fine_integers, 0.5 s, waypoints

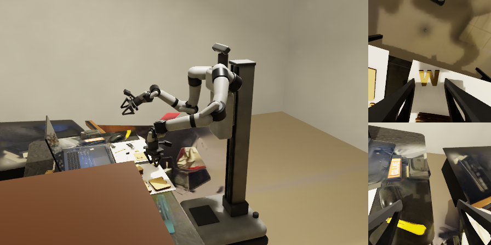R 585 -296 158, 85 -13 -51, -4 -98 18, 90. L 500 221 14, -1 0 -100, -38 92 0, 46. Base. Camera 819 1782 824, -28 -90 -34, -95 30 0
58483,-29635,15840,25846,824,14444,8955,49989,22130,1376,6089,-30774,-59,4630,0,0,0

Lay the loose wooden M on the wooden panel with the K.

58470,-29634,15807,25873,851,14450,8954,50180,22071,1376,6137,-30712,-11,3231,-1,0,-5
